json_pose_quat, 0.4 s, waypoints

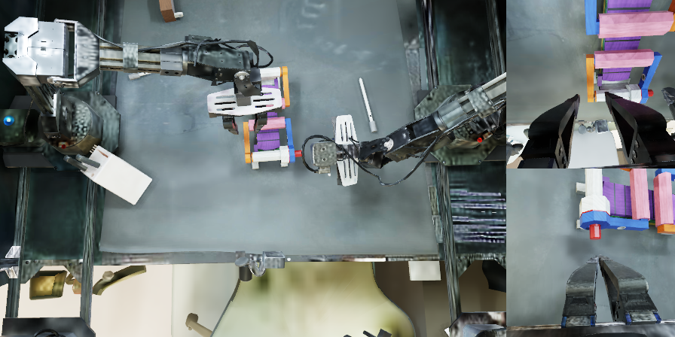R -71 -112 70, 17 59 -79, 96 8 27, 0. L -30 49 119, -22 -3 -97, 7 -100 1, 33. Camera -291 28 1039, 18 1 -98, -1 -100 -1
{"right": {"position": [-0.071, -0.112, 0.070], "rotation": [0.134, -0.610, -0.722, -0.298], "gripper": 0.000}, "left": {"position": [-0.030, 0.049, 0.119], "rotation": [0.010, 0.993, 0.035, -0.114], "gripper": 0.033}}

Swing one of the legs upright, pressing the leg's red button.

{"right": {"position": [-0.072, -0.112, 0.071], "rotation": [0.136, -0.610, -0.722, -0.298]}, "left": {"position": [-0.031, 0.049, 0.111], "rotation": [0.009, 0.992, 0.032, -0.126], "gripper": 0.034}}
